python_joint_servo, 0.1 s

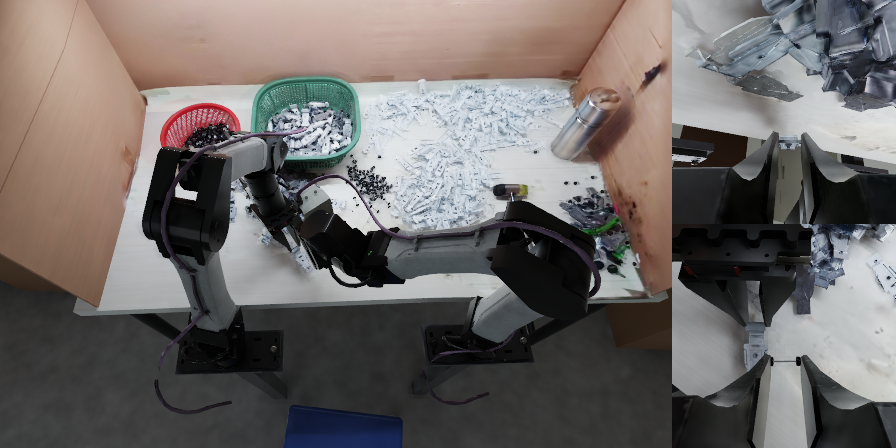R joints 66 87 40 6 22 21, 203 74 77, 64 48 -60, 58 -81 -3, 24. L joints -14 107 65 -60 12 -47, 226 127 37, -24 -15 -96, 56 -83 -1, 18. Camera -170 23 858, 47 0 -88, -3 -100 -2
right.servo_j([1.146, 1.514, 0.702, 0.103, 0.386, 0.358])
right.gripper.move(0.024)
left.servo_j([-0.246, 1.867, 1.134, -1.043, 0.207, -0.817])
left.gripper.move(0.018)

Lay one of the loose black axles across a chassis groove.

right.servo_j([1.211, 1.566, 0.718, 0.263, 0.495, 0.408])
right.gripper.move(0.013)
left.gripper.move(0.003)
